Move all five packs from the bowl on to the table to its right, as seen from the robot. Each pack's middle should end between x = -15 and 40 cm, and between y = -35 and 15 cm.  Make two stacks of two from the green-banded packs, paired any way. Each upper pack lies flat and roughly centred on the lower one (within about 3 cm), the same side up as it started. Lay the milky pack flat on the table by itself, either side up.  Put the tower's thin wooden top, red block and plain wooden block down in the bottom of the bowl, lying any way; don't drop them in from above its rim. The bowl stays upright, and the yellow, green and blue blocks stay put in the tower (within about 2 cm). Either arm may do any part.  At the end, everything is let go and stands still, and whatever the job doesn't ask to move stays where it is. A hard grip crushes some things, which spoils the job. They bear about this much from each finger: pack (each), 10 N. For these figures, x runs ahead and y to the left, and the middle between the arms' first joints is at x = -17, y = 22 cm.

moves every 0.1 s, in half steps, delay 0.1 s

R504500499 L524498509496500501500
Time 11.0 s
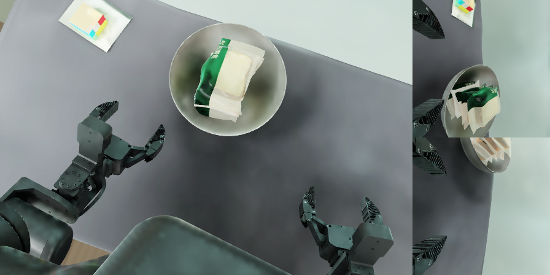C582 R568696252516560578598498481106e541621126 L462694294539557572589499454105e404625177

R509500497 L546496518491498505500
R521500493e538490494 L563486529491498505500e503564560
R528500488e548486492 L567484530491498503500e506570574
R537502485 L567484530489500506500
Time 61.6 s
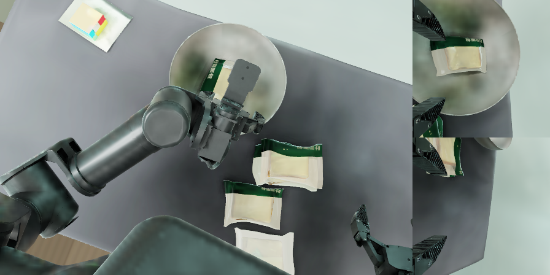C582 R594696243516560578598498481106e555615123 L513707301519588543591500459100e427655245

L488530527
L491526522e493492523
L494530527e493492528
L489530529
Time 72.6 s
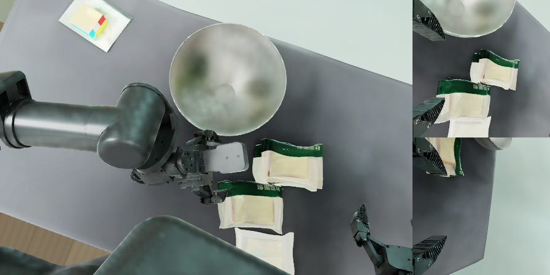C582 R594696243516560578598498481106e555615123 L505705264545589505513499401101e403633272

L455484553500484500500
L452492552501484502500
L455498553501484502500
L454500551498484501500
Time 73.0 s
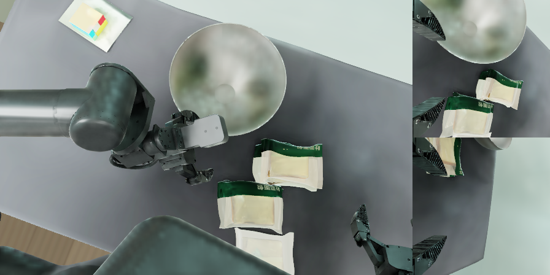C582 R594696243516560578598498481106e555615123 L496703275543590511524500403101e394626272

L452500552499482503500
L451502555499482503495e468476486
L453504554501482502495
L451506555501482502500
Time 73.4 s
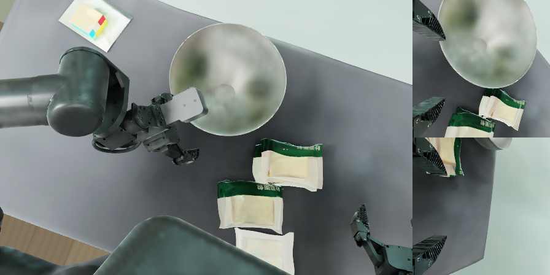C582 R594696243516560578598498481106e555615123 L486702286540590515536500407099e387620270

L452508552498482501500
L450510553499482503500
L450510553499482503500
L452508552498482501500
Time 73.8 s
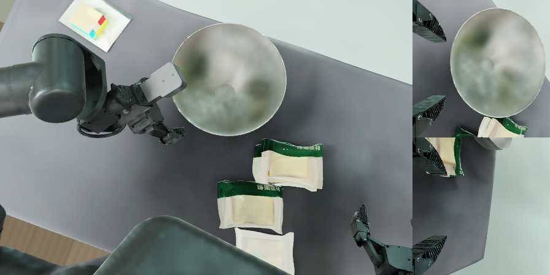C582 R594696243516560578598498481106e555615123 L476704297537591520547500412096e382615268

L451508555499482503500
L450510553499482503500
L453510554500482500500
L450510553501482502500
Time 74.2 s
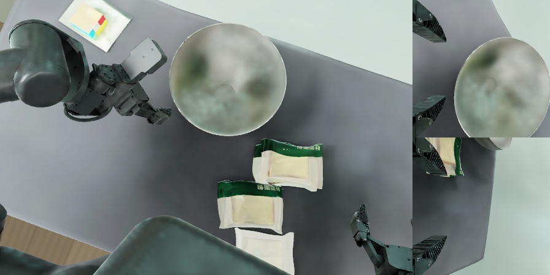C582 R594696243516560578598498481106e555615123 L467705308534591524558500419096e379610268

L450510551499482503500
L452510552498482501500
L451510555498484501500
L451510555498484501500
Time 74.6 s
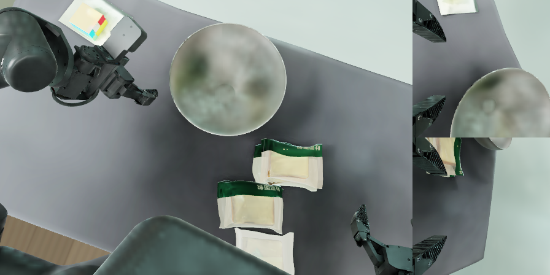C582 R594696243516560578598498481106e555615123 L457707318529592527568500426096e378608267

L452508557501484502500e501506496
L452506557501484502500e501508497
L454510551498486501500
L452510552498486501500
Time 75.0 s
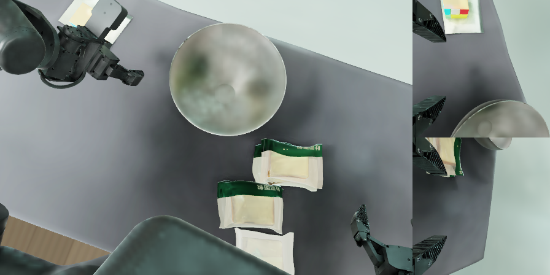C582 R594696243516560578598498481106e555615123 L447709329525592529575500434096e378608267

L453508556500486500500
L453508556500488500500
L453508554500488500500
L453508554500488500495
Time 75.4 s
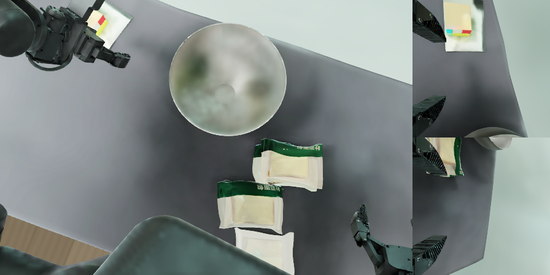C582 R594696243516560578598498481106e555615123 L437711340523592531581500441096e379609268

L453508554498490501495
L453508556498492501495
L455508555
L472506530
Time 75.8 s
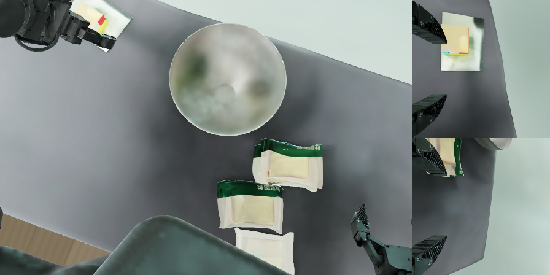C582 R594696243516560578598498481106e555615123 L427713351520593531584500446091e382611271

L477504525
L476506529
L473506532
L484504520
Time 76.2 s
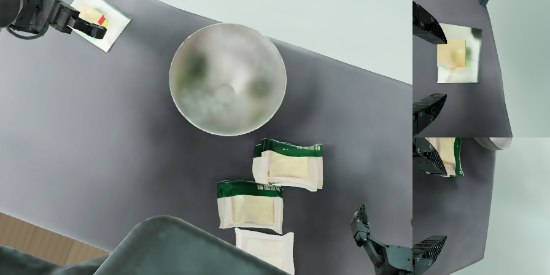C582 R594696243516560578598498481106e555615123 L421714357520593531584500446091e384612273

L488504515
L489504516
L491504516
L492502513
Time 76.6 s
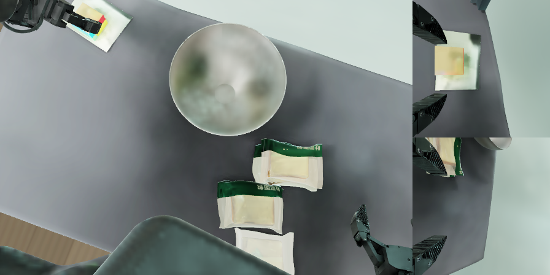C582 R594696243516560578598498481106e555615123 L418714361520593531584500446091e386612275

L493502511
L491502511e506510500
L493504511
L494504508
